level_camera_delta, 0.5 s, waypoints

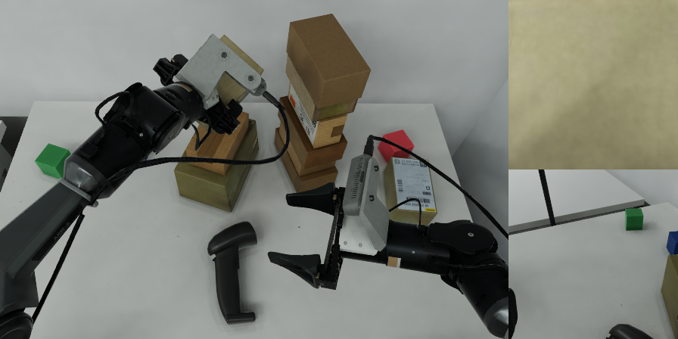R 60 522 250, -93 27 26, 29 6 95, 93. L -56 488 475, 24 58 77, 77 37 -52, 80. Camera 779, 2 83 55, 100 -3 0

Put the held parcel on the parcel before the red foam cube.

R504495513499509503501 L494501469532528526460
